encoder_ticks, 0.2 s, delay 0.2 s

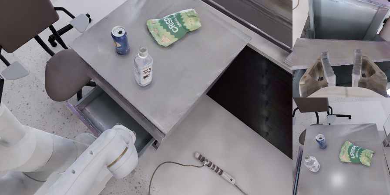R joints -82 11 81 106 9 56 -196, 276 -168 -69, 27 29 -92, -19 95 24, 53. Camera 230 -327 676, 27 24 -93, 67 -74 0
1116,2176,2967,3250,2151,2681,-181,53

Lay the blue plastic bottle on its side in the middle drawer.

1025,2200,2975,3083,2267,2753,-364,91
